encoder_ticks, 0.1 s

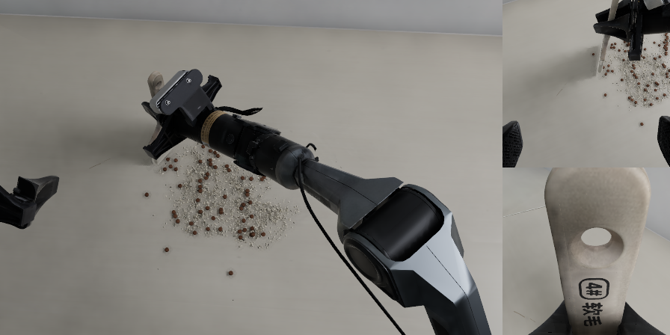R joints 43 134 -93 -42 -20 35, 440 171 148, 52 79 -33, 84 -55 1, 19. L joints 20 56 -54 -28 66 46, 236 286 304, 62 -24 -74, -37 -93 0, 98. Camera -9 -11 835, 44 2 -90, 5 -100 0
2532,3570,989,1566,1821,2449,19,2275,2684,1431,1729,2799,2570,98

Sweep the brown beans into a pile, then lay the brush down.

2562,3631,890,1590,1866,2459,0,2275,2684,1431,1729,2799,2570,99
